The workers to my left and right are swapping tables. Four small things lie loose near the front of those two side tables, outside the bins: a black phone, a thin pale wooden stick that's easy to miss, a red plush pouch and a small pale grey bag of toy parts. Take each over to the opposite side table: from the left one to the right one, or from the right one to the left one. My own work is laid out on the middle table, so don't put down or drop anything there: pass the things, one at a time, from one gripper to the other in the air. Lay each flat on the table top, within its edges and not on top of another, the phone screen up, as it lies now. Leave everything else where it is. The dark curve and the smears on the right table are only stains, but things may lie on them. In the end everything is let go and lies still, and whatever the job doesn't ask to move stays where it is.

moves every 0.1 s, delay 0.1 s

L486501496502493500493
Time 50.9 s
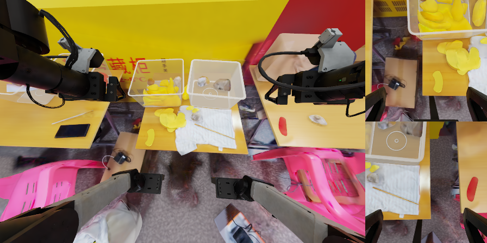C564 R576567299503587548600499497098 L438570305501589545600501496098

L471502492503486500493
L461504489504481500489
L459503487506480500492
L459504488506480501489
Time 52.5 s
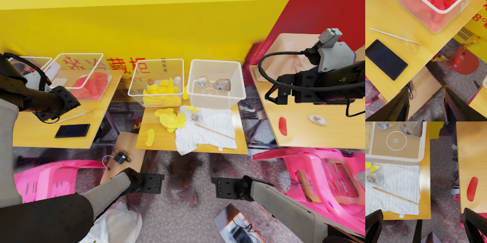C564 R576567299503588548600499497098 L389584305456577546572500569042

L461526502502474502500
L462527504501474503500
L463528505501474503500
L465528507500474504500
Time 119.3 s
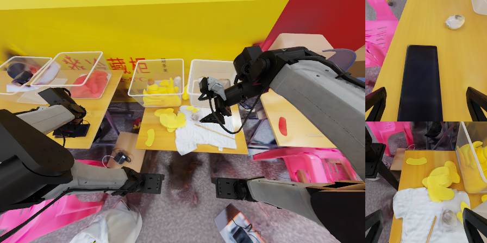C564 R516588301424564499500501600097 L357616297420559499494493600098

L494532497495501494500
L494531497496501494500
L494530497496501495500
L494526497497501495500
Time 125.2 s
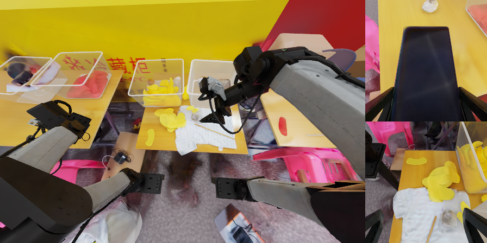C564 R516588301424564499500501600097 L371612293428562530531491595076

L531454505507526510490
L532455506507526510490
L532456506507526510490
L533457507507527511490
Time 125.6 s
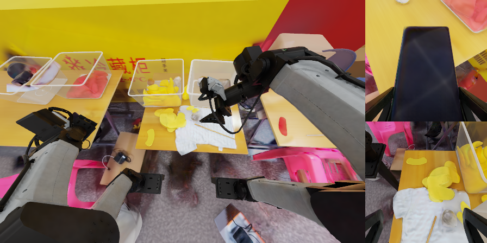C564 R516588301424564499500501600097 L383610292440564548555489583076

L533459507508527511490
L535460507508527511490
L535461507508528511490
L536462508508528511490
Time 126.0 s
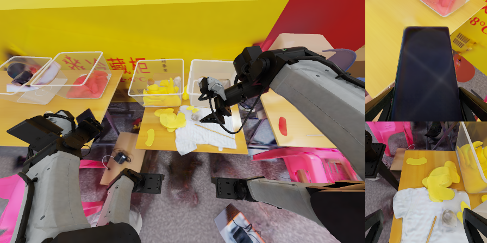C564 R516588301424564499500501600097 L396607292457565563575486565076

L536463508508528512490
L536462509509528513490
L535460509509528513490
L535460509510528513490
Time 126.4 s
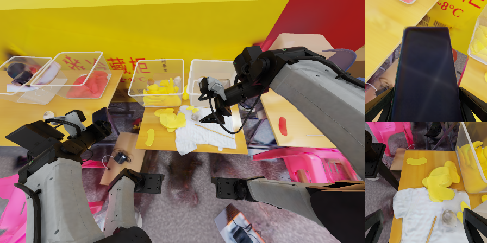C564 R516588301424564499500501600097 L409607292479567572589483542076

L534458510511529514490
L533454512513529516490
L534453513513530516490
L536455513513530515490
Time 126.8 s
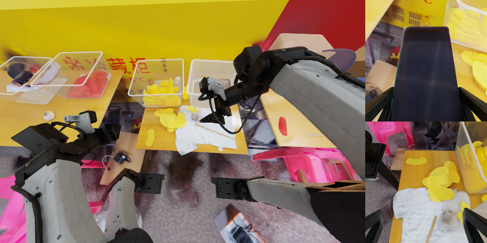C564 R516588301424564499500501600097 L420608291498567574596480521076

L537457513514530515490
L537461513514530514490
L537464512513529513490
L537464511513529512490
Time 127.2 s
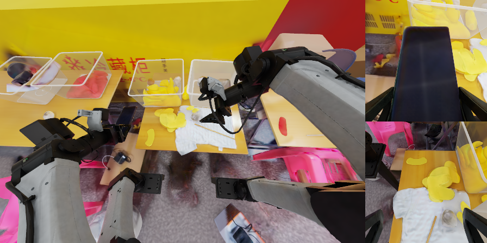C564 R516588301424564499500501600097 L435604293522565573598482487076

L536466511513528511490
L536467511514528510490
L537467511514528509490
L538468511514528508490
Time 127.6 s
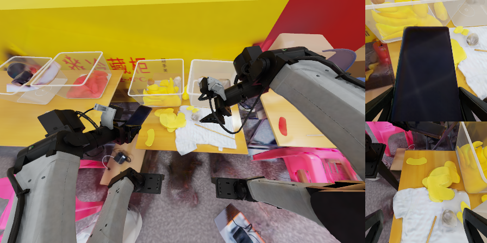C564 R516588301424564499500501600097 L447604294541566563590483459076

L537468511515527507490
L538469510515527507490
L538469510515527506490
L539470510515527505490
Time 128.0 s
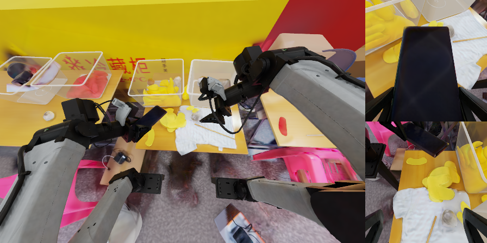C564 R516588301424564499500501600097 L460604295557566549574484435076

L538470511515526503490
L539470511515526502490
L539469512516527502490
L540469512516527501490
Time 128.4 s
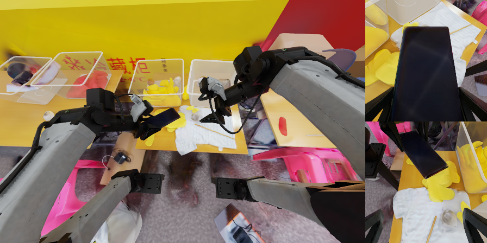C564 R516588301424564499500501600097 L472604296568567531553484417076

L540469511516527500490
L541470511516527499490
L540470511516525498490
L537470511516522498490
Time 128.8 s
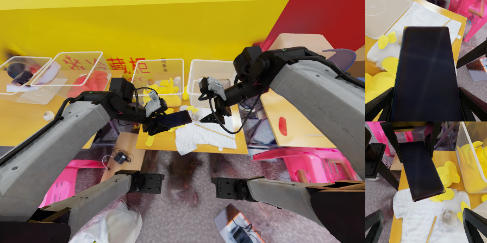C564 R516588301424564499500501600097 L484604297573567511528485405076

L531470510515518497490
L527470509515514496490
L523470509514510496490
L521470508513508496490
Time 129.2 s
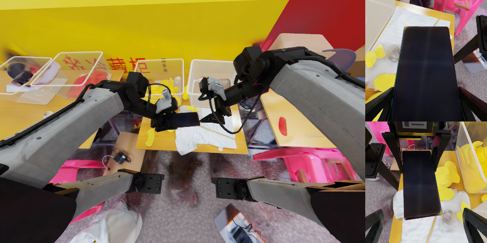C564 R516588301424564499500501600097 L492604298574568499511487402076

L519470509513506495490
L517470509513506495490
L517470509513505495490
L518469510513505495490
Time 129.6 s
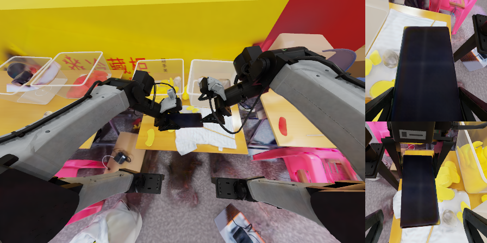C564 R516588301424564499500501600097 L496604299573568496506487401076

L517469509513505495490
L514470509512504495490
L511470509512503495490
L510470509513502495490
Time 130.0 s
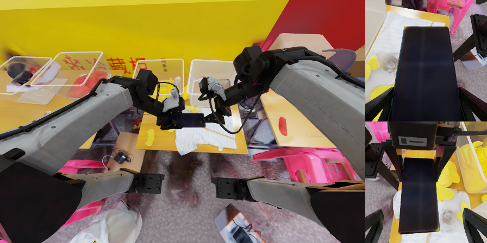C564 R516588301424564499500501600097 L498604299573568494504487401076

L510469508513502495490
L510469508513502495490
L509470507512502495490
L507473505510502496490
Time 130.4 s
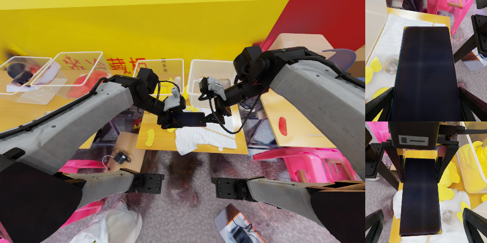C564 R516588301424564499500501600097 L499603300574567495502490401076

L504479502508501497490
L503486500505501497490
L501494500
hold
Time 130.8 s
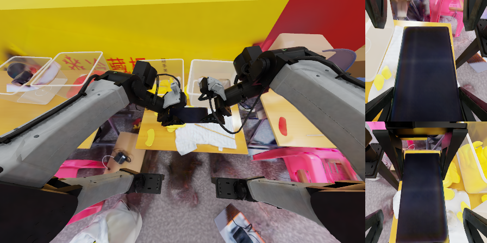C564 R516588301424564499500501600097 L500597301576565499501498400076

hold
hold
R498510499
R496518498
R497517497
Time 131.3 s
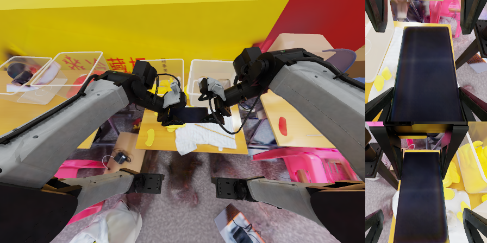C564 R516590302424564499500501600097 L501596301576564499501498400076

R495513496
R493511497
R492511496501501500500
R495506496
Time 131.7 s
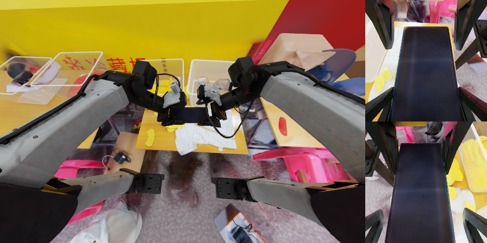C564 R515596301423564499500502600097 L501596301576564499501498400076

R495501496
R494499498
R492499498
R492501497
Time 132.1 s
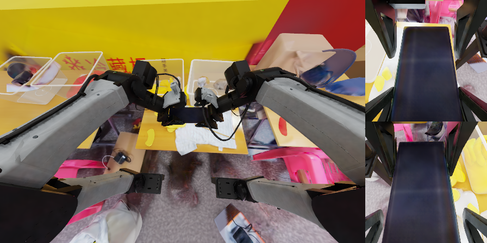C564 R512598301423564499500503600097 L501596301576564499501498400076

R492501497
R495500498
R498499498
R500498499
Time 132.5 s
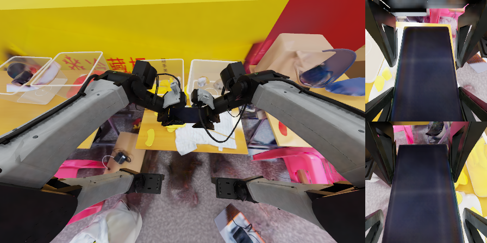C564 R510599300423564498500503600097 L501596301576564499501498400076

R500498499
R500497499
R500497499502501498460
R501497500502501499460
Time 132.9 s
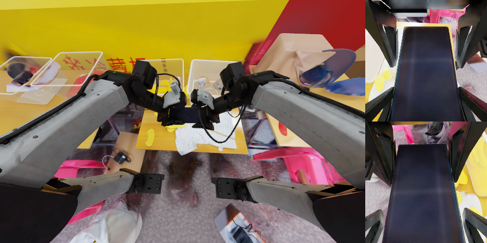C564 R510599300423564499501503600086 L501596301577564499500498400076

R501499500501501499479
R500499499500500500480
R500500499500500500480
hold
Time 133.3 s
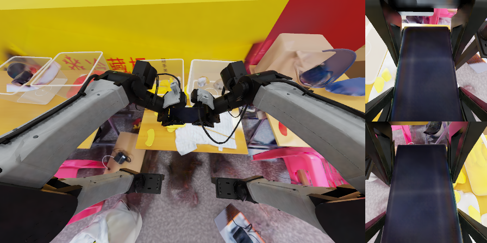C564 R510599300424565500502502600076 L501596301577564499500498400076

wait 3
L499501500500499501521
L499501500499499501521
L499502500499499501516
R499496501 L499503498
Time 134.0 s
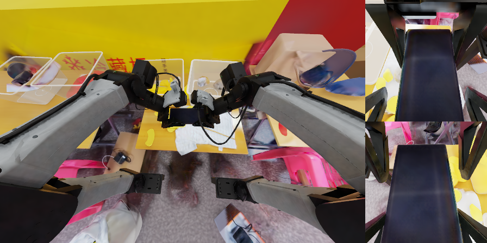C564 R510600300425566500502502600076 L501596301577564499500499400096

R498495501 L499504498
R498495501 L498504498
R506496501 L490495498
R514497501 L483486498
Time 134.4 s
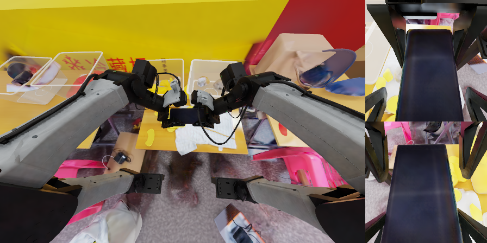C564 R510600300425566500502502600076 L501596301577564500501499400096

R525497501501501502490 L481479502
R535497504503504502490 L482477506505501499500
R539497503504509502490 L488484504505502499484
R540497500504513502490 L493490503504503499484
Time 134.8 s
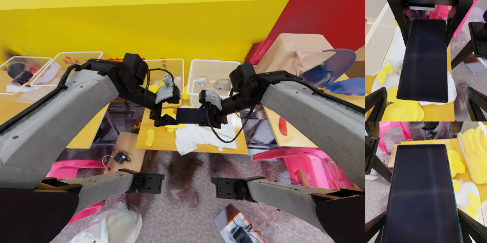C564 R519600300425566503507504600076 L495590301576565499503495400092

R540499497502518502490 L497495501503503499478
R541500497501521501490 L499497502503502498485
R541501498500523501490 L499498501502501498494
R541502500498525501490 L499498500
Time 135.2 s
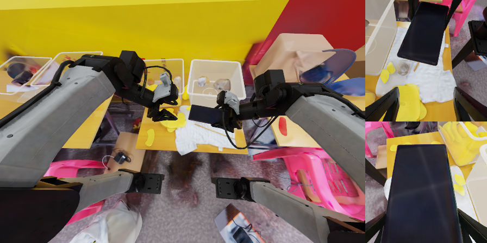C564 R533599299427565520527500596076 L494589301575566499501497400066

R542504501498526501490 L499498500
R544506501497526501490 L500498500
R545506501497526501490
R544507502497526501490
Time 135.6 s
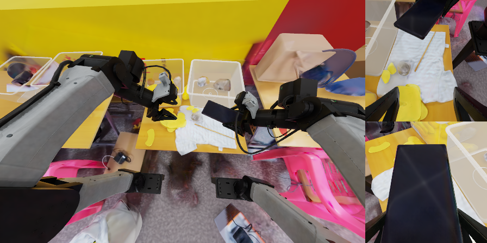C564 R547599299435564540552499585076 L494588301576565499501498400066

R544507502497526501490
R544507501497527501490
R545507502497527501490
R546508501497527501490
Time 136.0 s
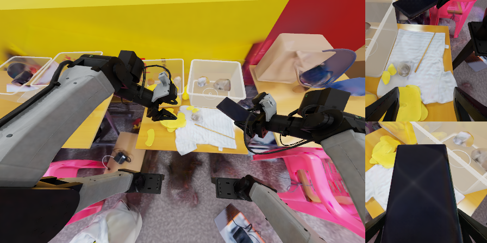C564 R559599299446564555571499570076 L494588301577564499500498400066

R546509502497527501490
R546510501496527501490
R546509501496528502490
R547509500496528502490
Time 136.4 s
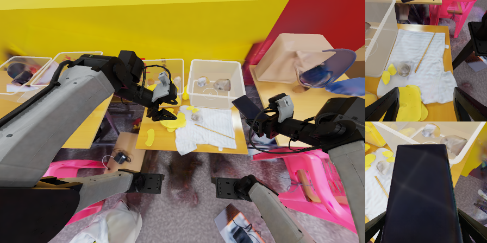C564 R575600300466563570589499545076 L494588301577564499500498400066

R548510500496529502490
R548511500497529502490
R549511499497529502490
R549512498496530503490
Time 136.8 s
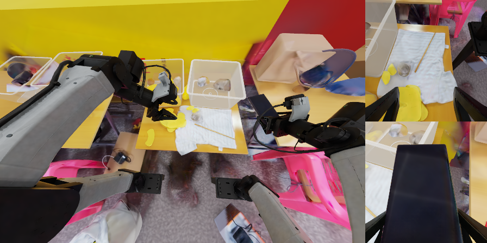C564 R589601301486563577598499519076 L494588301577564499500498400066

R550513499496530503490
R551515499495531503490
R552518498495532504490
R553517497495532503490
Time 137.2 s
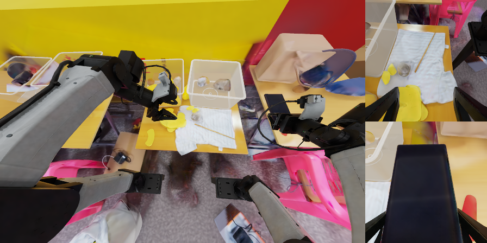C564 R602602303506562578600499493076 L494588301577564499500498400066

R554517496496533503490
R555517496496533503490
R556516495496534502490
R557514495496534501490
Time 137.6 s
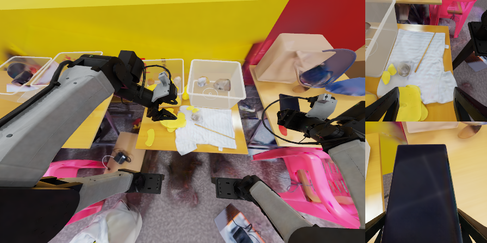C564 R615605304525564573594502466076 L494588301577564499500498400066

R559509496498534499490
R560503498499534498490
R561499500499534497490
R561498501500535496490
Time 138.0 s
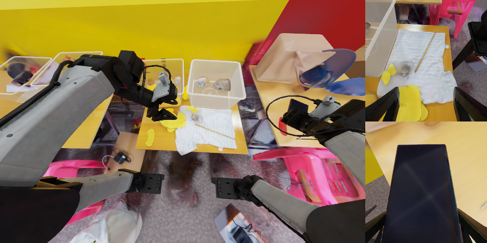C564 R628612304541568561581503441076 L494588301577564499500498400066

R561499501500535495490
R559500500499535495490
R558500501499534495490
R557500502500534495490
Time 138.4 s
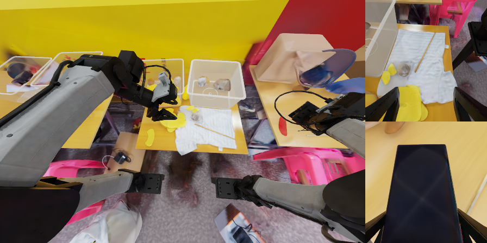C564 R643615306557569545561502420076 L494588301577564499500498400066

R556502501500534494490
R554504501499534494490
R550509501499530495490
R547510501499525494490
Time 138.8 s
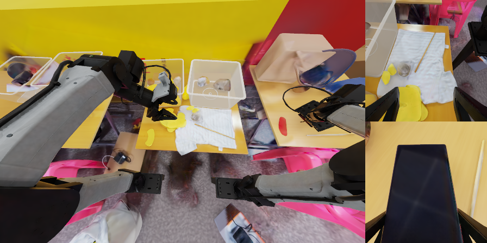C564 R657619309567569528537502407076 L494588301577564499501498400066

R535505498499519494490
R529507496498514494490
R526508496498511494490
R525510497498509494490
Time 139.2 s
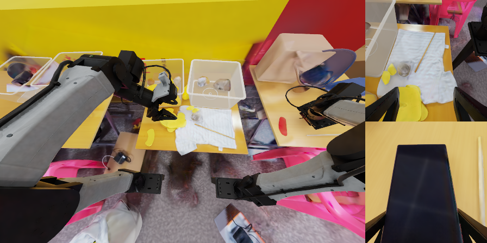C564 R664624311570569519525502403076 L494588301577564499501498400066

R521506496498507494490
R518504495498507494490
R518502494498507494490
R516505493497507495490
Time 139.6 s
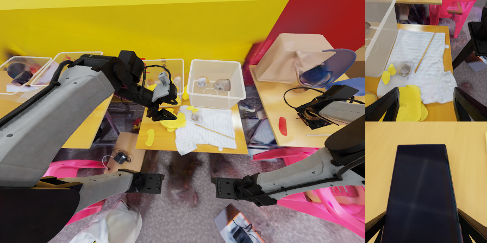C564 R666628313570569519524502403076 L494588301577564499501498400066

R516507492497507495490
R516507492497507495490
R515507491497507495490
R514508490497507495490
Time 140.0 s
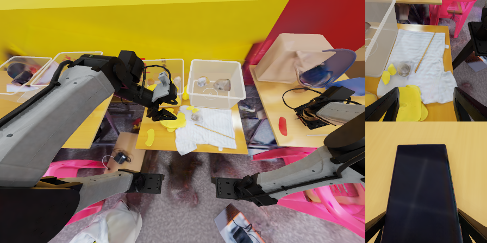C564 R666630313570569519524502403076 L494588301577564499501498400066

R513506490497507495490
R512507488496507496490
R511507487495507497490
R511507488496507497490
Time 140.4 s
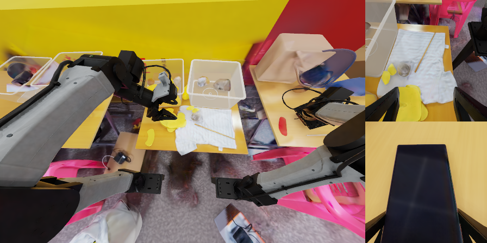C564 R667631314571567520524503403076 L494588301577564499501498400066

R511507488496507496490
R511507487496507496490
R509507488496506498490
R506506490496504499490
R505506492497503500521
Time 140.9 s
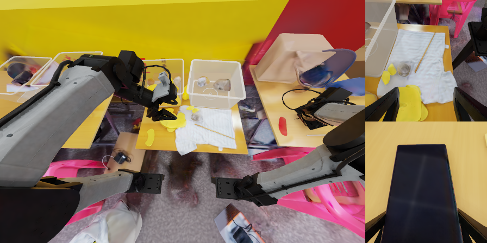C564 R669631313574565516520501402076 L494588301577564499501498400066

R503505494498502500521
R501505496499501501515
R498505501
R497505502
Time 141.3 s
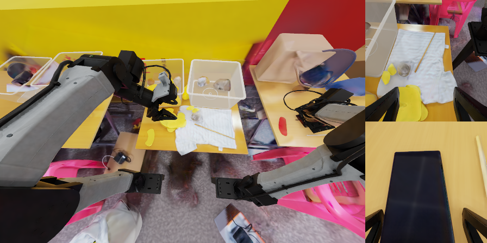C564 R671631311575565513517500401095 L494588301577564499501498400066

R497504501
R497504501
R497504501
R497504501
R497504501
R497504501
R497504501
R497503501
R498503501
R498503501
R498503501
R498503501
R499503500
R499503499
R499502499
R499503500
R499502500
R499502500
R499502499
R499502499
R499502499
R499480499502499497500
R500458500505499493500
R498439499507498490500
R497422499510498487500
R501425501511499487495
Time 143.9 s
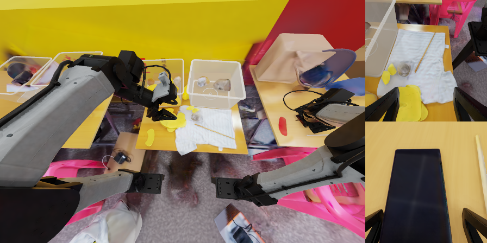C564 R669629310575565514519499402095 L494588301577564499501498400066

R496428498510495488495
R488438495508491491500
R478445492506484493493
R473447491506480494493
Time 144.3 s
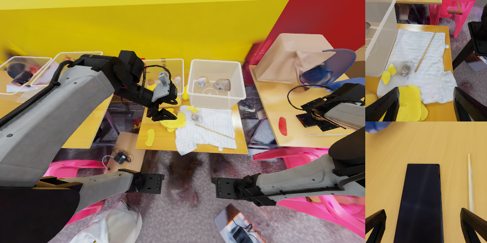C564 R665618309576561523527502404089 L494588301577564499501498400066

R470453489505478495490
R469459489505476496493
R467465490504475496490
R467468490503474496493
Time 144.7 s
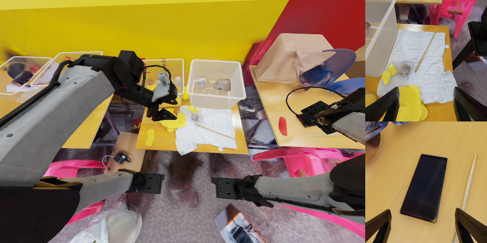C564 R655613305567563539547503412076 L494588301577564499501498400066

R466471491503474495491
R465473492504474495494
R465477492503474494500
R466480492503473494500
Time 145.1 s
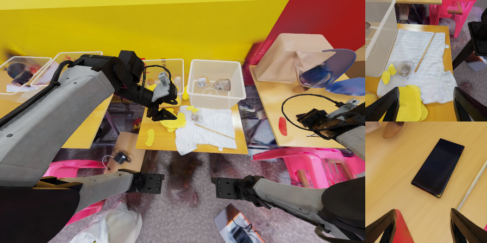C564 R643613300552567552568504427066 L494588301577564499501498400066

R478478496504481493500
R481480498505482492500
R482482497505483493500
R482484495504484493500
